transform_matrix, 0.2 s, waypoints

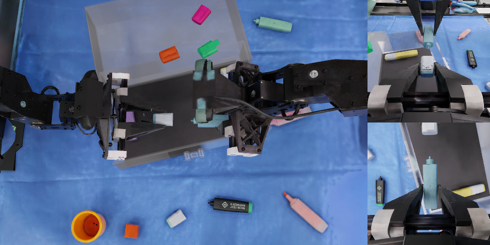R -3 -44 132, 0 43 -90, 100 0 0, 23. L -3 69 131, 1 -96 -28, -100 -1 -1, 22. Camera -166 1 782, 23 3 -97, 1 -100 -3
right matrix: 0.002 1.000 0.000 -0.003 0.903 -0.002 0.430 -0.044 0.430 -0.001 -0.903 0.132; gripper: 0.023
left matrix: -0.003 -1.000 0.012 -0.003 -0.282 -0.011 -0.959 0.069 0.959 -0.006 -0.282 0.131; gripper: 0.022

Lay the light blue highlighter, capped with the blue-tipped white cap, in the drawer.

right matrix: -0.001 1.000 -0.002 -0.005 0.894 0.002 0.449 -0.040 0.449 -0.001 -0.894 0.138; gripper: 0.000
left matrix: -0.004 -1.000 0.006 -0.006 -0.272 -0.004 -0.962 0.066 0.962 -0.006 -0.272 0.130; gripper: 0.000
